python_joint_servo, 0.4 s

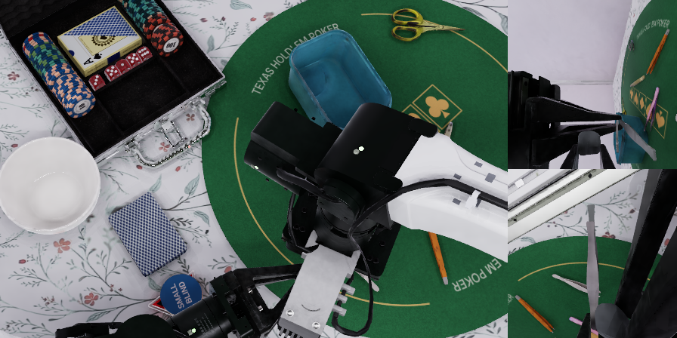R joints 56 107 88 -74 -4 -100, 181 -117 118, -8 -1 -100, 42 91 -5, 6. L joints -78 119 44 76 -18 90, 156 -79 137, 50 -87 0, 0 0 -100, 17. Camera -16 6 879, 36 -5 -93, -1 -100 5
right.servo_j([0.971, 1.871, 1.543, -1.296, -0.067, -1.739])
right.gripper.move(0.006)
left.servo_j([-1.361, 2.083, 0.760, 1.319, -0.308, 1.568])
left.gripper.move(0.017)

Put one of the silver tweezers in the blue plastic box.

right.servo_j([0.994, 1.857, 1.565, -1.302, -0.071, -1.735])
right.gripper.move(0.003)
left.servo_j([-1.361, 2.083, 0.760, 1.317, -0.308, 1.568])
left.gripper.move(0.015)
